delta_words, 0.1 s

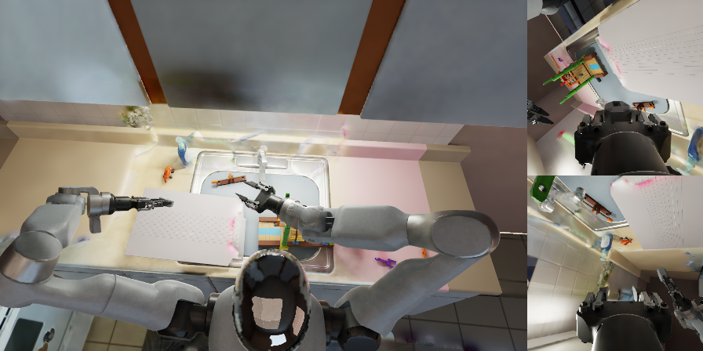R -65 897 496, -74 35 57, -55 16 -82, 46. L -341 990 490, 80 52 29, -59 65 48, 48. Camera 1228, 1 85 52, 100 -1 0

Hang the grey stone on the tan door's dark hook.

R left 9 down 3 near 5 tipaway 2 ccw 2 tipright 1 open 1 L right 22 up 11 near 3 tipaway 1 cw 1 tipright 3 close 44
